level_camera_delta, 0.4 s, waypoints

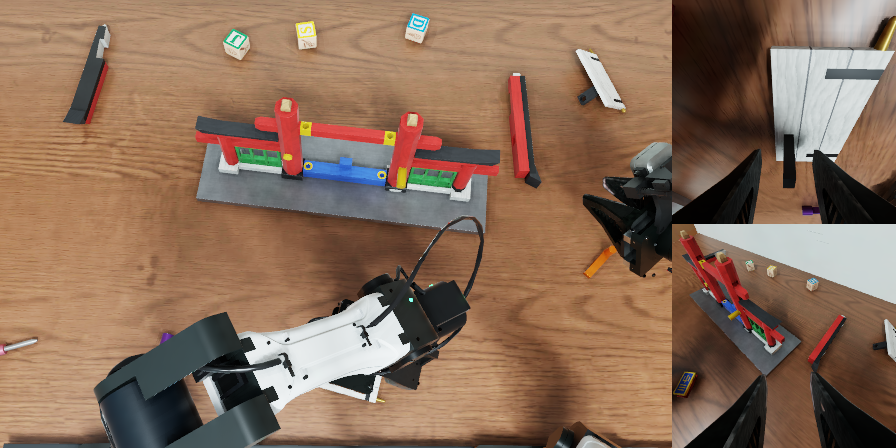R 317 666 274, -55 49 67, 77 -1 64, 34. L 15 851 122, -25 97 7, -27 0 -96, 41. Camera 885, 1 94 33, 100 -1 0

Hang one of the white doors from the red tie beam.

R500500500500500500501 L496502500499500501501
